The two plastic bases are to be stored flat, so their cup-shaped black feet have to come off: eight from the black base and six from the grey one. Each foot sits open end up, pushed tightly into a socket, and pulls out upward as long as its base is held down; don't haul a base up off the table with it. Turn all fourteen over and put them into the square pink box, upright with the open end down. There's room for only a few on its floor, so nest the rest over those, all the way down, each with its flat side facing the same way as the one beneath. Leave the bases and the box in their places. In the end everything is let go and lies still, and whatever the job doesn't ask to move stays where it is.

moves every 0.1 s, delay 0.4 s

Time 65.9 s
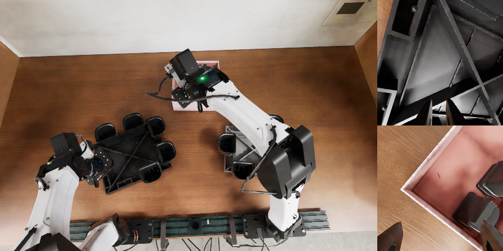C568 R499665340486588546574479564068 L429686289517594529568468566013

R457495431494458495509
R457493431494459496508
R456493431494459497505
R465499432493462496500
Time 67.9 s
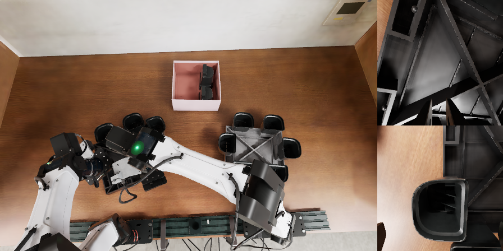C568 R471672280484599496460497592095 L429686289517594529568468566013

R501511500500500501500 L499515497499500499500
R501523500 L500523495
R502529499 L501528495
R503525499 L502526497
R503518499 L502523496
R501509500 L501517497
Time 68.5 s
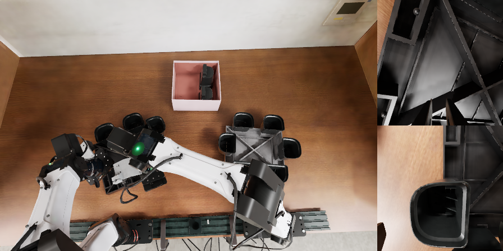C568 R471676280483598496460497592095 L428689289516594529568468566013

R500504501500501499500 L501514497
L502511493498502500500
L503510488495502500500
L505512483493501500500
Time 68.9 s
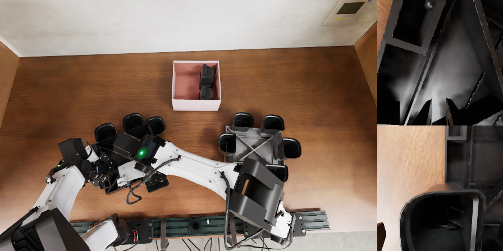C568 R472684280483598496460497592095 L428698288517594529567468567013

R499498501 L506516478491501499500
R499498501500501500494 L507520472488501499500
R499498501500501500494 L508524467486501499500
R499498501501500500488 L507522469487501500500
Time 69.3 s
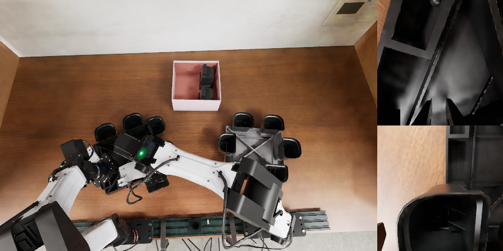C568 R472685280484599495460498592095 L428700288517594529567468567013

R499498502501500501488 L506520471488501500500
R499498501501500501488 L506520471488501500500
R499498501501500500488 L506520471488501500500
R499498501500500500488 L506520471488501500500
R499498501501500501488 L506520471488501500500
